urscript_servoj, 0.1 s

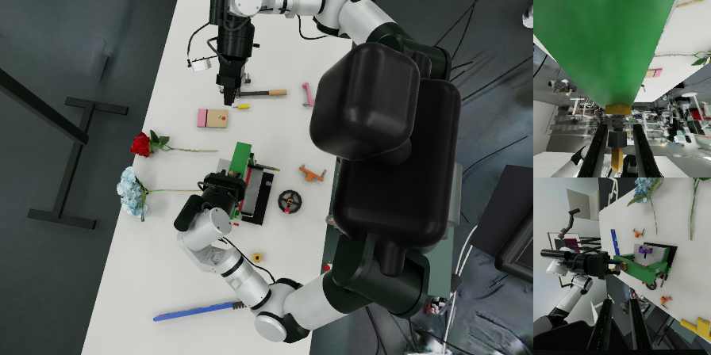R joints -50 -60 12 -95 -110 83 -61, 377 -142 394, -3 79 -61, 5 -61 -79, 21. L joints -42 36 -16 -104 78 81 -41, 345 35 283, -2 -72 -69, 100 -1 -2, 32. Camera 198 234 1250, 5 -22 -97, -98 -22 0
servoj([-0.8705, -1.0438, 0.2056, -1.6601, -1.9277, 1.4400, -1.0727]) # right
rq_move(194) # right
servoj([-0.7408, 0.6246, -0.2789, -1.8139, 1.3590, 1.4174, -0.7091]) # left
rq_move(161) # left

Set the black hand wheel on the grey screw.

rq_move(193) # right
rq_move(160) # left
